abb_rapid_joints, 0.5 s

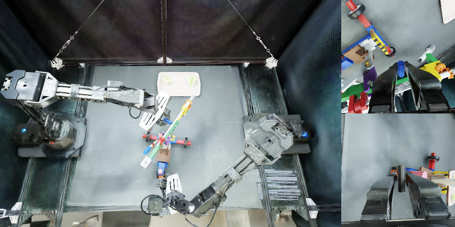R joints 40 35 -8 -51 65 50, -213 17 78, 47 53 -70, 81 6 59, 11. L joints 0 8 4 6 56 -147, 11 -9 182, 8 -36 -93, 80 -53 28, 11. Camera -319 -5 974, 41 -2 -91, -2 -100 2
T_ROB_R: MoveAbsJ [39.7,34.6,-8.0,-50.9,65.5,50.3], vmax, fine, tool0;
T_ROB_R: g_MoveTo 10.8;
T_ROB_L: MoveAbsJ [0.0,8.5,4.3,5.8,55.9,-147.3], vmax, fine, tool0;
T_ROB_L: g_MoveTo 11.0;

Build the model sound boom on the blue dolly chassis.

T_ROB_R: MoveAbsJ [39.7,34.6,-8.0,-51.0,65.5,50.3], vmax, fine, tool0;
T_ROB_R: g_MoveTo 0.0;
T_ROB_L: MoveAbsJ [1.1,8.4,4.1,5.7,55.6,-146.8], vmax, fine, tool0;
T_ROB_L: g_MoveTo 0.0;
